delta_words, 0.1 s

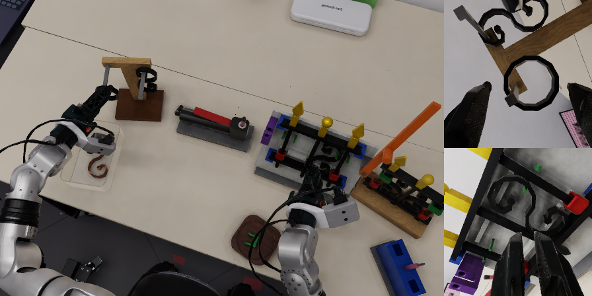R 182 774 242, 36 33 87, 35 82 -46, 11. L -244 767 404, 47 24 85, -50 87 3, 69. Camera 922, 0 93 36, 100 0 0

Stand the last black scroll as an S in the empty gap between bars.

R right 0 tipaway 0 close 1 L left 5 up 3 near 7 tipaway 0 open 1
